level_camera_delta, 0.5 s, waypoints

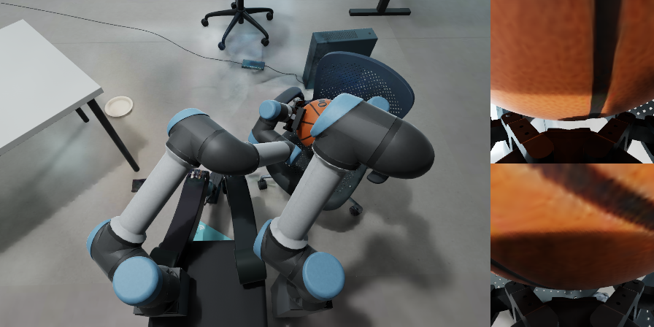R 449 985 724, -1 97 26, 48 -22 85, 85. L 254 997 850, 57 68 46, -32 69 -65, 85. Camera 1622, 0 86 51, 100 0 0

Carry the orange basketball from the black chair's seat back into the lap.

R482485494501499500500 L494483487500502499500
